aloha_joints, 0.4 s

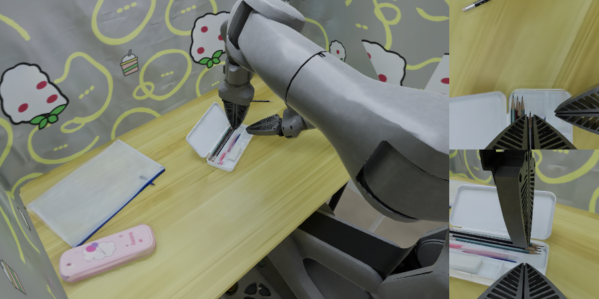R joints -86 -19 -11 -126 4 -41 24, 525 -30 26, 70 55 -46, 62 -79 0, 0. L joints -26 -1 116 -53 -71 67 -38, 561 4 44, 2 -2 -100, -90 -43 -1, 4. Camera 8 511 722, 53 -44 -73, -63 -77 1
[-0.451, -0.018, 2.023, -0.920, -1.230, 1.162, -0.667, 0.03, -1.497, -0.323, -0.186, -2.191, 0.065, -0.722, 0.414, 0.00]

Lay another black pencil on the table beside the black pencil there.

[-0.489, -0.032, 2.057, -0.913, -1.269, 1.145, -0.678, 0.01, -1.497, -0.323, -0.186, -2.191, 0.065, -0.722, 0.414, 0.00]
